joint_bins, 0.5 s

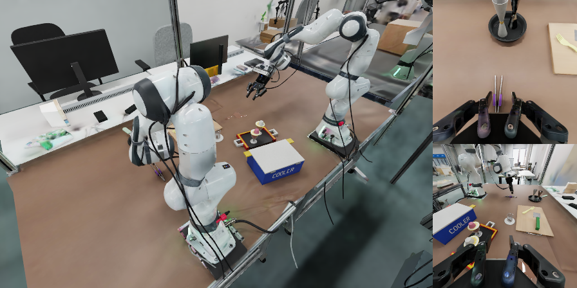R joints -25 4 43 -137 70 125 -130, 433 -201 217, -11 82 -56, 99 13 0, 45. L joints -12 5 13 -161 20 186 -20, 448 506 76, 33 2 -94, -1 -100 -2, 49. Camera -352 753 964, 55 -46 -70, -64 -77 0

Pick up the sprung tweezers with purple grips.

124 114 122 117 124 113 123 136 230 129 42 125 137 129 145 149
